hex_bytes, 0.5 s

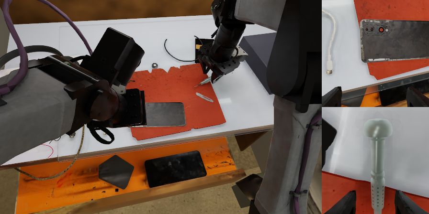R 205 529 425, 1 100 -1, 54 -2 -84, 36. L -34 446 235, 19 91 36, 97 -22 5, 60. Camera 554, 9 86 50, 99 -10 0

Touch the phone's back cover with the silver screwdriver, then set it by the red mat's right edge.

7B488E4E38868467FC53E7F87FA7F8800800800536
